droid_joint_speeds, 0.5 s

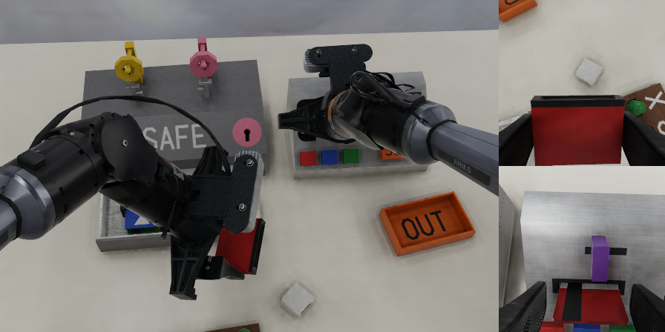R joints 21 120 -83 -29 29 48, 475 -97 92, 57 2 -82, 3 -100 0, 59. L joints -31 95 -63 -35 54 95, 257 41 155, 0 -52 -85, -97 22 -13, 63. Camera -16 37 729, 55 -2 -84, -4 -100 0

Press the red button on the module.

[0.09, -0.07, 0.34, -0.51, -0.19, 0.60, 0.40, 0.00, 0.00, 0.00, 0.00, 0.00, 0.00, 0.78]
